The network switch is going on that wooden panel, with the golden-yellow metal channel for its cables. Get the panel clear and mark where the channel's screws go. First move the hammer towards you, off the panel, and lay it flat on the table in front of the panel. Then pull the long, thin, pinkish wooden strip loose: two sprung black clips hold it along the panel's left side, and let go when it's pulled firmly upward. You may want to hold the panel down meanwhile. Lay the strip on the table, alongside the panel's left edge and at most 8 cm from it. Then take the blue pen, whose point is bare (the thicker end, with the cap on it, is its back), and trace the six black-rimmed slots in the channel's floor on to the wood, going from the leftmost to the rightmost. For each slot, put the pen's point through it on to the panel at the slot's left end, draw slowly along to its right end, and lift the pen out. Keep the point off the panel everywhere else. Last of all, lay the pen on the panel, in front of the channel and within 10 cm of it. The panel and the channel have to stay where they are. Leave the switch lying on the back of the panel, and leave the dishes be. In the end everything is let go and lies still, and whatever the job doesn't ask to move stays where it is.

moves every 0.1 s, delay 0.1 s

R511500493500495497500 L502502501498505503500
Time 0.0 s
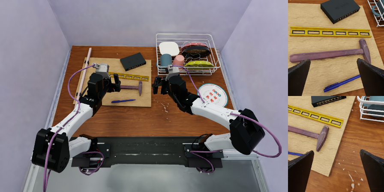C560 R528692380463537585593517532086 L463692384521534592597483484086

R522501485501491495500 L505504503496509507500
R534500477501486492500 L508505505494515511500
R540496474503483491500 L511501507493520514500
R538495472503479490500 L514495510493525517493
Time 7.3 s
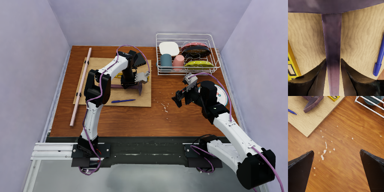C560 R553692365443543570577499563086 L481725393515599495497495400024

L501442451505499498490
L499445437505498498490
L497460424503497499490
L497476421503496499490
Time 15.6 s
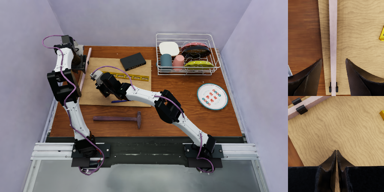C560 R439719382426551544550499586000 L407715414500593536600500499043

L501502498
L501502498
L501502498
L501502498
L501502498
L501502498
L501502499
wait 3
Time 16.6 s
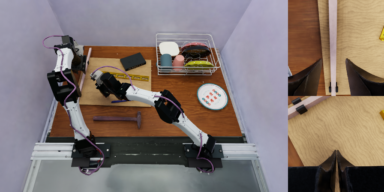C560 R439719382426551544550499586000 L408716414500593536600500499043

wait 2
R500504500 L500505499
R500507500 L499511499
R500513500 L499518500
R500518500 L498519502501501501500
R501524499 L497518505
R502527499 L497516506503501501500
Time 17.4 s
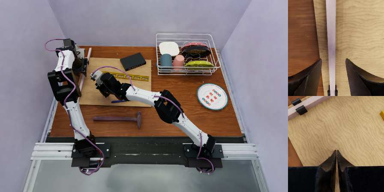C560 R439720382426551544550499586000 L408721412501594533600499499043

R503526498 L497512507503501501500
R503522498 L496509507503501501500
R503517498 L497504507503501501500
R503514499 L497502506503501501500
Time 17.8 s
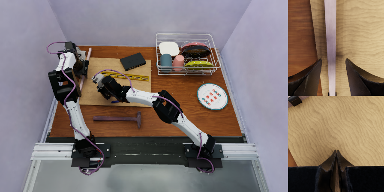C560 R440726381426552543550499586000 L408726412501594533600499499043

R503513499 L497500504
R504513498 L497499503
R505513497 L497499503
R505513497499499497500 L497498503
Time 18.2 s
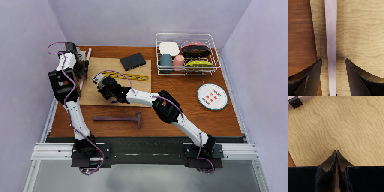C560 R439726382425549544550499586000 L408726413501594534600500499043

R505513497499499497500 L498498503
R505513497498499497500 L498498502
R505513496498499497500
R505513496498499497500
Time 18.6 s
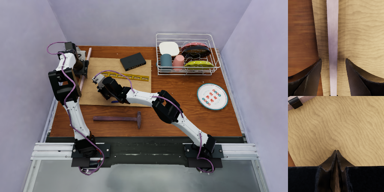C560 R439726382425549544550499586000 L407726413500594535600500499043

R505513495498499496500
R506512495498499496500
R506512495498499496500
R506512496497500496500
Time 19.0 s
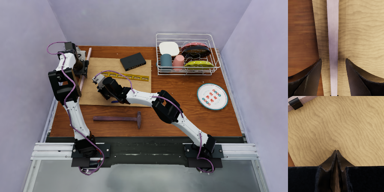C560 R439726382424547545550499586000 L407726413500594535600500498043

R507513496497500495500
R507513495497500495500
R507512496497499495500
R507512496497500495500 L500499500500500500460
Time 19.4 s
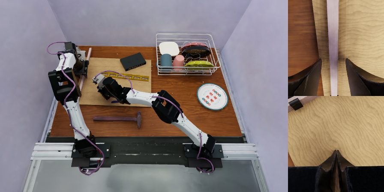C560 R439726382424547545550499586000 L407726413500594535600500498043

R507512496497500495500 L500499500500500500460
R506512495497500495500 L500499500500500500469
R506511497498500496500 L500499500500500500486
R506511497498500496500 L500499500500500500486
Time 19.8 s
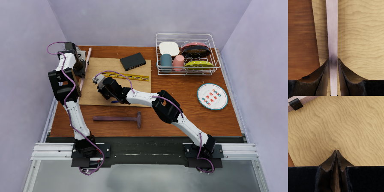C560 R439726382424547545550499586000 L407726413501594535600500498014

R506511497498500496500 L500499500500500500486
R506511497498500496500 L500494500
R506511497498500496500 L500489500
R506511497498500496500 L500481500
R506511497498500496500 L500473500
R506511497497500496500 L500466501
R506511497497500496500 L500456501
R506511496497500496500 L500447501
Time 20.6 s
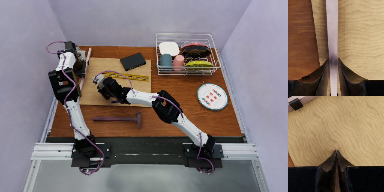C560 R439726382424547545550499586000 L407726413501594533600499498014

R506511496498500496500 L500438501503500501490
R506511496498500496500 L499429501505500501490
R506512497498500496500 L498423501506500502490
R505510498498500496500 L493430502508500502490
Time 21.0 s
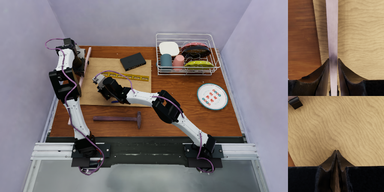C560 R439726382424548545550499586000 L407720413502596529600498498014

R505509498498500496500 L488444500506499501490
R504503498498500496500 L479461495503499501490
R503495498498500497500 L473472493
R503484498498500497500 L470495493
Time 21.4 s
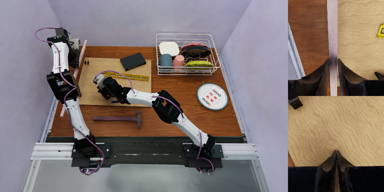C560 R439726382424548544550499586000 L402703416499593538600501499014

R503472499498500497500 L472515493495502498490
R509460498 L480532492494503497490
R513446498500501500500 L486537495496503497490
R523437497502502503500 L495537498499503498490
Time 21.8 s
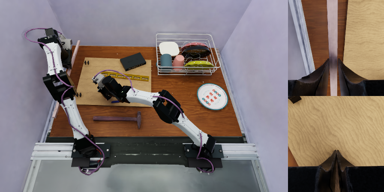C560 R442726380428555542550499586000 L392706414499594535600501501014

R529427499504503507500 L499538503
R538420502507505511500 L501530508504502501490
R543415507510507515500 L499520512507501502490
R550415510512508518500 L498510513508501502490
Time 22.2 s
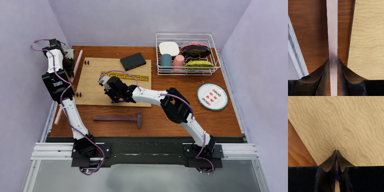C560 R458724373436566539551499586000 L392723411502596529600498499015

R551416512514509520500 L499508509507501502490
R551418513516510521500 L500505506505501502490
R551421514516510521500 L500503505505501501490
R551425514516510521514 L500498504504500501490
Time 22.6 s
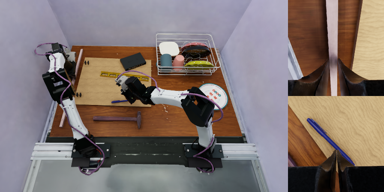C560 R483717369439567544557499582000 L391729413502595532600499499014

R552428513516509520507 L500500504504500501490
R554432512516509519523 L500500504503501501490
R555436510516508518514 L500499504503501501490
R555440509516507517533 L500499504
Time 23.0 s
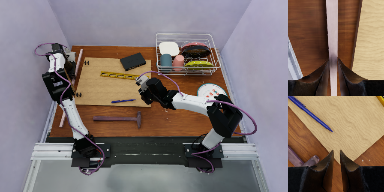C560 R507710367442563552566499575017 L391729413501594533600499499014

R556443508516506516520 L500500504
R557447507516506515533 L500500504
R559451505515505512520 L500500504
R554457503513503510533 L500500504
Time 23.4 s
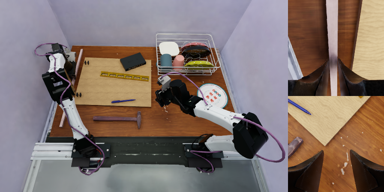C560 R531703365444556561574500567055 L391729413501594533600499499014

R548461502512502508520 L500500504
R539465501512500507518 L500500504
R534469501511499506505 L500499504
R517471503511497505500 L500500504
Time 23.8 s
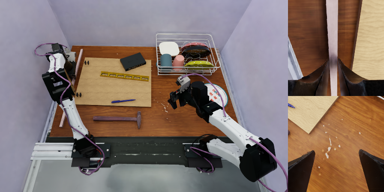C560 R550699363448552567580502560083 L391729413501594533600499499014

R503471506511496504500 L500500504
R492472508511494504500 L500499504
R491472510512495504500 L500500504
R492470513513496504500 L500500504
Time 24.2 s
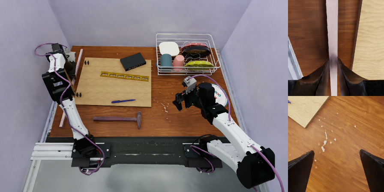C560 R555700361448553566580504560085 L391729413501594533600499499014

R493470514513497504500 L500500504
R493470514513498504500 L500500504
R494471514513499504500 L500500504
R495473513512500503500 L500500504
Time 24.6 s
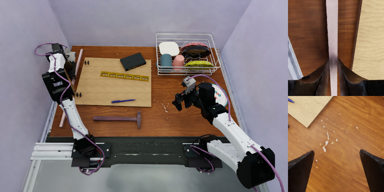C560 R554698361445551566578503562085 L391729413501594533600499499014

R497478512509500503500 L500500504
R498484509506500502500 L500500504
R499490506503500501500 L500500504
R499497502 L500500504
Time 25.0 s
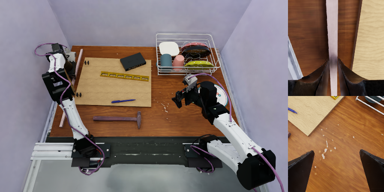C560 R553692364443544570578500563085 L391729413501594533600499499014

L500500504
R500504499 L500500504
R501504499 L500500504
R501503499 L500500504
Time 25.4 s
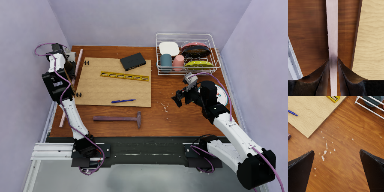C560 R552691365443543570577499563085 L391729413501594533600499499014

R501503499 L500500504
R500502499 L500499504
R500502499 L500500504
R500502499 L500500504
R501502499 L500500504
R501502499 L500500504
R501502499 L500500504
L500500504
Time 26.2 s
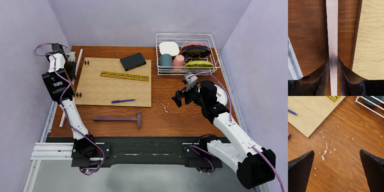C560 R552692365443543570577500563085 L391729413501594533600499499014

L500499504
L500500504
L500500504
L500500504502500500522
L500499504502501500522
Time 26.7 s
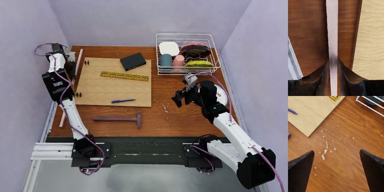C560 R552692364443544570577500563085 L391729413501594533600499499015

L500499504502500500520
L502499501
L502499498
L503500497
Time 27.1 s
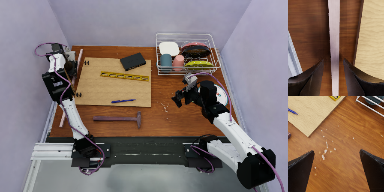C560 R552692364443544570577500563085 L391729414500593536600500498035

L503500497
L502488497
L502476497
L504463495499498499500
L505451497500497500500
L513446491498492498500
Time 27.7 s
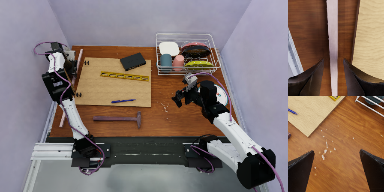C560 R553692365443544570577500563085 L391726414501594535600499498035

L520443484497487497500
L534446475495480495500
L545451469494475494500
L556462462492469493500
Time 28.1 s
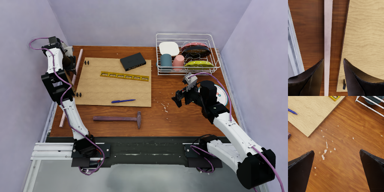C560 R553692365443544570577500563085 L396714410502595532599495509035

L562476454489463491500
L564489452487459490500
L564494454486457490500
L564496459487455491500
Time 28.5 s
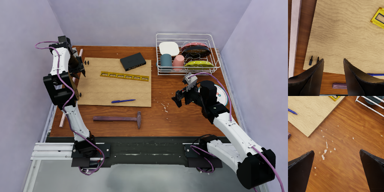C560 R553692365443544570577500563085 L415708398503597524592488537035

L565496462487455492500
L566498465488454492500
L566500467488454492500
L566503468487453492500
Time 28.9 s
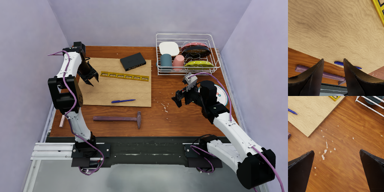C560 R553692365443544570577500563085 L436709387506599513571487570035

L567505471488453491500
L568506474488453491500
L568507476489454491500
L561508482491457492500
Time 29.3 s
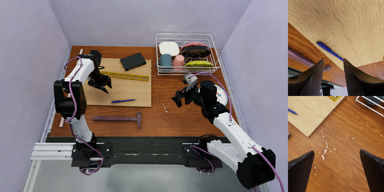C560 R553692365443544570577500563085 L457712377511599502538494592035

L555510485492460492500
L543511489493466494500
L535512493495471495500
L523512498497479497500
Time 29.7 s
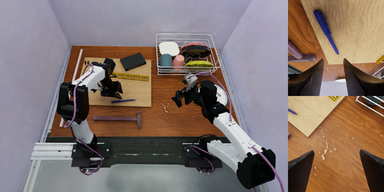C560 R553692365443544570577500563085 L474716370517598498507501600035

L514512500498484498500
L507506502500490499500
L504503502500493500500
L503500500500496501500
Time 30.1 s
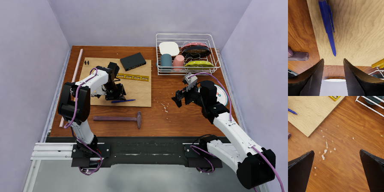C560 R553692365443544570577500563085 L478720370520598499494502600035

L502499498
L502499496
L501500496
L500499496
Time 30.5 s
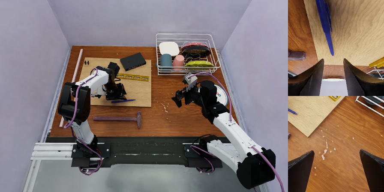C560 R553692365443544570577500563085 L479720371521598500492501600035

L498500497
L497500497
L497500497
L498500498
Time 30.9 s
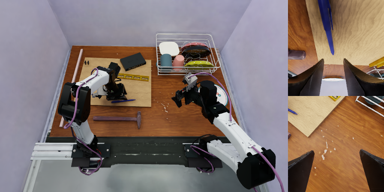C560 R553692365443544570577500563085 L479720371521598501491501600035

L498501498
L499501498
hold
hold
